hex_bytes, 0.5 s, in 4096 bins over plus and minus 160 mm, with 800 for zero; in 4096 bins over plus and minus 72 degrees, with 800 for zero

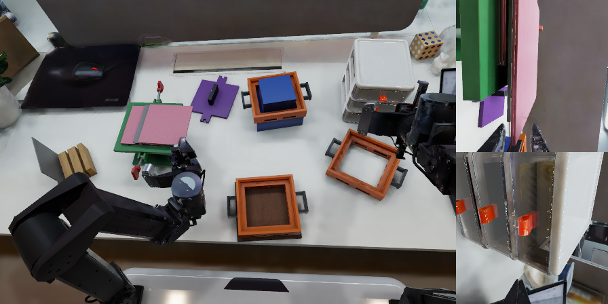R 341 586 414, 16 53 83, 10 -85 52, 0. L -179 627 376, -21 12 97, -4 -99 12, 15. Camera 742, -9 87 48, 99 11 0

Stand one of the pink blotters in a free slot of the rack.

800800800800800800FFF802800829800800800D15
